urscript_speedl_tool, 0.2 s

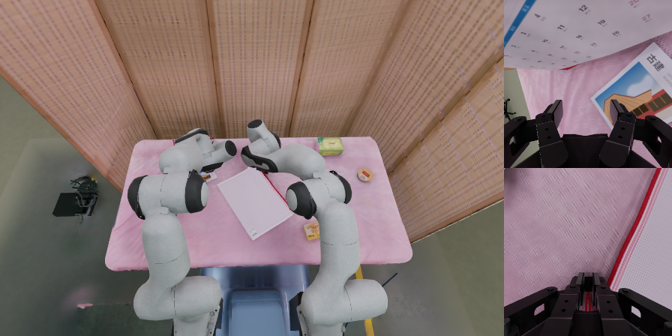R 91 1231 743, 22 97 -14, -55 0 -84, 10. L -277 1175 728, -61 77 20, 73 64 -24, 57. Camera 1256, 1 85 52, 100 -1 0

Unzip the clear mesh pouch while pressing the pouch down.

speedl(in_tool([0.002, 0.001, 0.000, 0.00, 0.00, 0.00]), a=5) # right
rq_move(255) # right
speedl(in_tool([0.001, 0.001, 0.002, 0.00, 0.00, 0.00]), a=5) # left
rq_move(85) # left
